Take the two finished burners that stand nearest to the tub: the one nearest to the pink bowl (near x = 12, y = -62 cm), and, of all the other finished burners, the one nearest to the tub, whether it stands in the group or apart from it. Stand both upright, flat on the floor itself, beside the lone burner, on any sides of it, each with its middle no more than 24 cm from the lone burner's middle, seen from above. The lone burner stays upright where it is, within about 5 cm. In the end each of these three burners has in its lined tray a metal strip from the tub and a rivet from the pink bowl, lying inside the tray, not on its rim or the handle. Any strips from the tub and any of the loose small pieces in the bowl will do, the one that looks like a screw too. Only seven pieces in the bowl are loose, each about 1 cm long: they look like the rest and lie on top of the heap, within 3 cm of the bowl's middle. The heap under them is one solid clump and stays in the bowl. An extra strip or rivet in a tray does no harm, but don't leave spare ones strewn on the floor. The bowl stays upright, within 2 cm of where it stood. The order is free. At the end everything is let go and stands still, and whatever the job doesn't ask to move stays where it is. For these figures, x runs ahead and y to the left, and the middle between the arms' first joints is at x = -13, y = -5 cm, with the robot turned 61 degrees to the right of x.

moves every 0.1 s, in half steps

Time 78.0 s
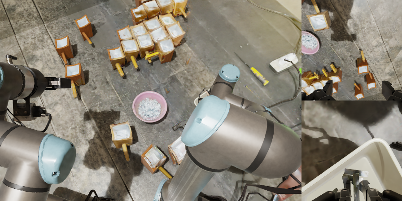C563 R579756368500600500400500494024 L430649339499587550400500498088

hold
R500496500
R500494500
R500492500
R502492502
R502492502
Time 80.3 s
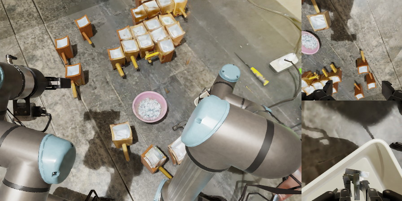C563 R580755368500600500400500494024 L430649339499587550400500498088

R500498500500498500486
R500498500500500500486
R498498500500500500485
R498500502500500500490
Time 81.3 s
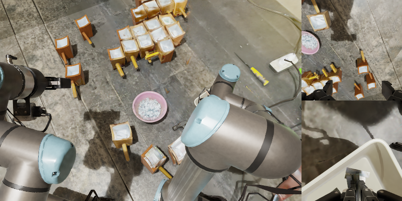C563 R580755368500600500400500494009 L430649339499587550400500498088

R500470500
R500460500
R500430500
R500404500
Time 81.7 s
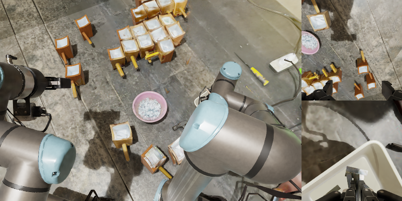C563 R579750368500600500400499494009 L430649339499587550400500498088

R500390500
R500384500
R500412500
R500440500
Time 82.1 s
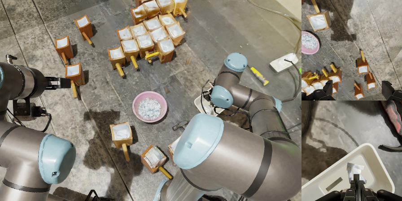C563 R579738368500600500400500494009 L430649339499587550400500498088

R500466500
R500482500
R500490500
R502494500
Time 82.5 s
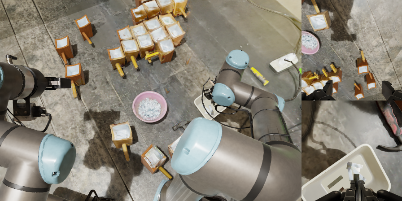C563 R579735368500600500400500494009 L430649339499587550400500498088

R502498500
hold
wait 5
R498504498
hold
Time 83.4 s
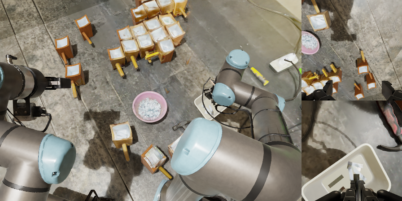C563 R580735368500600500400500494009 L430649339499587550400500498088

hold
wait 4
R477490494
R414470471
R328444431
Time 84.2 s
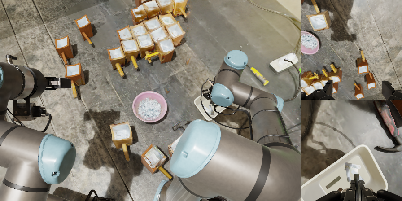C563 R576734367500600500400500494009 L430649339499587550400500498088

R243422372500498500491
R276434382
R240430326
R310452362
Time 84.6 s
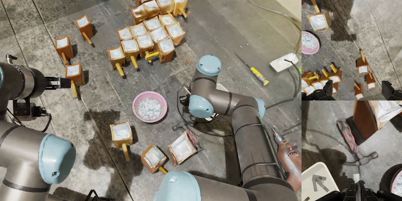C563 R547725353500600500400500493009 L430649339499587550400500498088

R288452307500496500491
R346468348
R331472297
R379482343
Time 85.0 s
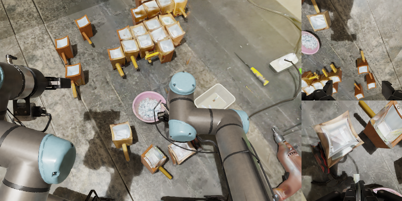C563 R525720332500600500400500492009 L430649339499587550400500498088

R378486308
R395494305500498500491
R415498325
R441500371
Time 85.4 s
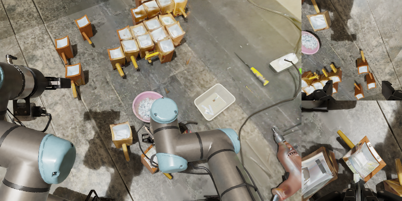C563 R512719311500600500400500491009 L430649339499587550400500498088

R467502418
R484502456
R492500478
R496500491
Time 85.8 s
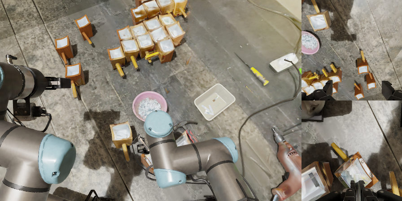C563 R509719303500600500400500491009 L430649339499587550400500498088

R499500496
hold
hold
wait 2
R500500502500482500491
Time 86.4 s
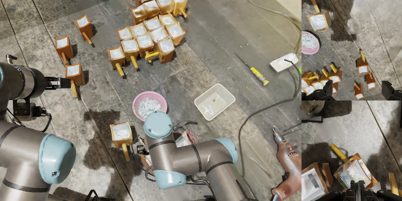C563 R509719303500600500400500491009 L430649339499587550400500498088

R500502502500468500491
R500504502500452500491
R500504502500442500491
R500504502500438500491
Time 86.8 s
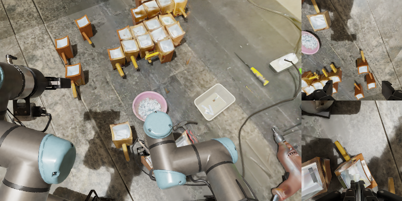C563 R509720303500600500403500474009 L430649339499587550400500498088

R500506502500436500491
R500506502502434500491
R500506502502434500491
R500506502502434500491
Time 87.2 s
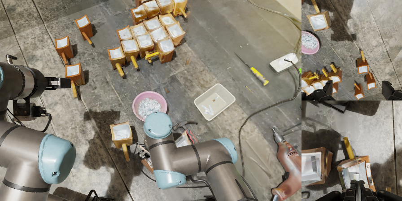C563 R509720303500600500414500449009 L430649339499587550400500498088

R500506502500434500491
R500504502500434500491
R500504502500432500491
R500506502500432500491
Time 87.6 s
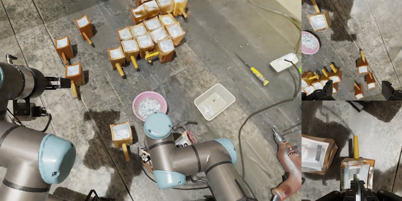C563 R509721303500600500431500427009 L430649339499587550400500498088

R500506502500432500491
R500506500500434500491
R500506500500434500491
R500506500500434500491
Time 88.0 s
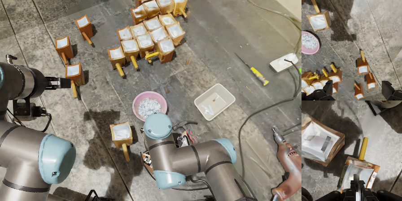C563 R509722303500600500454500411009 L430649339499587550400500498088

R500506502500434500491
R500506502500434500491
R500506502502434500491
R500504502502434500491
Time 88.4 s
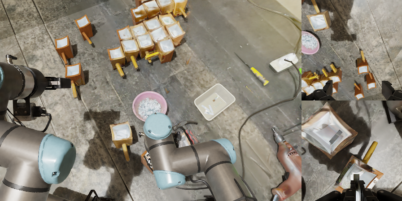C563 R509722303500600500480500402009 L430649339499587550400500498088

R500504502502432500491
R500504502500432500491
R500504502500432500491
R500506502500434500491
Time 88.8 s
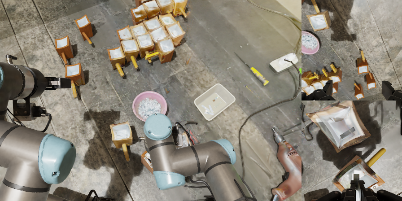C563 R509723303500600500509500400009 L430649339499587550400500498088

R500506502500434500491
R500506502500434500491
R500506502500434500491
R500506502500434500491
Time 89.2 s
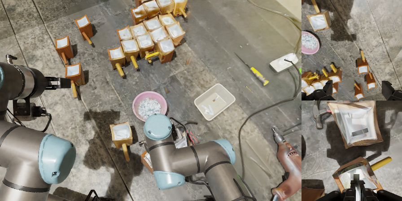C563 R509724303500600500535500407009 L430649339499587550400500498088

R500506502500434500491
R502506502500434500491
R502506502500434500491
R502506502500434500491
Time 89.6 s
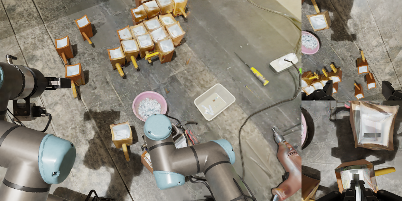C563 R509724303500600500560500420009 L430649339499587550400500498088

R500504502500434500491
R500504502500434500491
R500504502502434500491
R500506502502434500491
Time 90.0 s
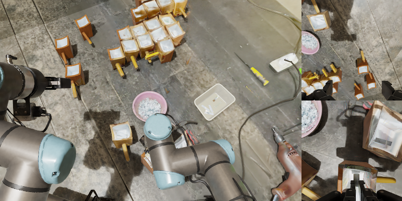C563 R509725304500600500579500439009 L430649339499587550400500498088

R500506502502432500491
R500506502500432500491
R500506502500432500491
R500506502500434500491
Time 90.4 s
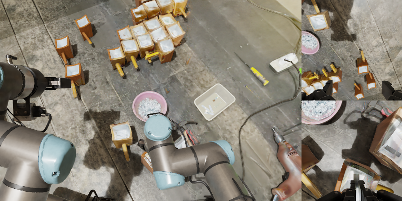C563 R509726304500600500593500464009 L430649339499587550400500498088

R502506500500434500491
R502506500500436500491
R502506500500438500491
R500514502500452500491
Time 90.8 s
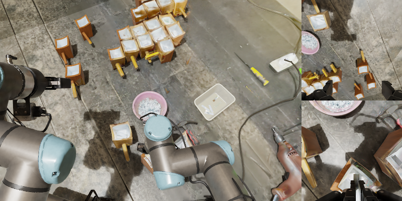C563 R509726304500600500600500490009 L430649339499587550400500498088

R500522502500468500491
R500522502500482500491
R500526502500492500491
R500528502
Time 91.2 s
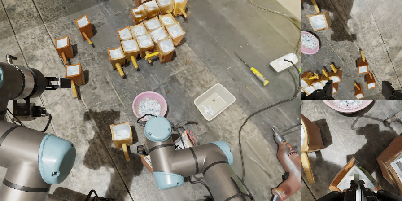C563 R509729304500600500600500500009 L430649339499587550400500498088

R500530502
R500524502
R500516500
R500510500
